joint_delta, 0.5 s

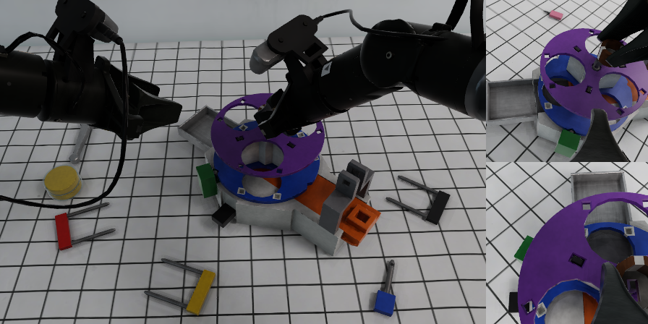R joints 29 111 -91 24 34 -32, 441 17 169, 43 55 -72, 75 -66 -6, 32. L joints 0 88 -69 -57 56 74, 380 144 249, 43 -72 -55, -79 -60 16, 43. Camera 17 48 581, 64 1 -77, -1 -100 -2

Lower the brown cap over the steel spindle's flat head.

R504510505487463481468 L500500500500500500501
